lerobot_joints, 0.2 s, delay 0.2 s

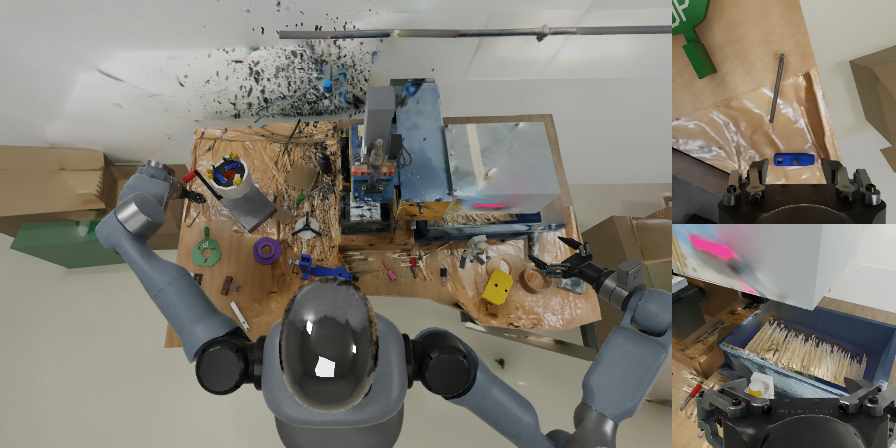R joints -120 39 108 93 37 -24 -76, 294 -572 282, 70 40 -60, 49 -87 -2, 103. L joints 136 51 -36 -55 61 -21 -30, 581 507 10, 25 -8 -96, 29 96 0, 58. Camera -16 -15 1283, 36 1 -93, -1 -100 -1
{"right_j1.pos": -119.8, "right_j2.pos": 39.1, "right_j3.pos": 107.8, "right_j4.pos": 93.0, "right_j5.pos": 36.9, "right_j6.pos": -24.1, "right_j7.pos": -76.5, "right_grip.pos": 100, "left_j1.pos": 136.2, "left_j2.pos": 51.1, "left_j3.pos": -36.4, "left_j4.pos": -55.0, "left_j5.pos": 60.8, "left_j6.pos": -21.1, "left_j7.pos": -29.6, "left_grip.pos": 56}

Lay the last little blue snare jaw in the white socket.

{"right_j1.pos": -119.8, "right_j2.pos": 39.1, "right_j3.pos": 107.8, "right_j4.pos": 93.0, "right_j5.pos": 36.9, "right_j6.pos": -24.1, "right_j7.pos": -76.5, "right_grip.pos": 100, "left_j1.pos": 136.4, "left_j2.pos": 51.1, "left_j3.pos": -36.5, "left_j4.pos": -54.9, "left_j5.pos": 60.7, "left_j6.pos": -21.1, "left_j7.pos": -29.4, "left_grip.pos": 58}
